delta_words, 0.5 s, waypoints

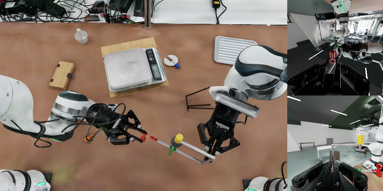R 184 614 83, -47 0 -88, -88 1 47, 8. L -15 668 160, 81 -34 -47, 50 0 87, 26. Camera 1023, -1 91 42, 100 1 0

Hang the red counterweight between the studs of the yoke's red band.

R right 0 tipaway 0 close 8 L right 11 down 1 away 9 ccw 2 close 26
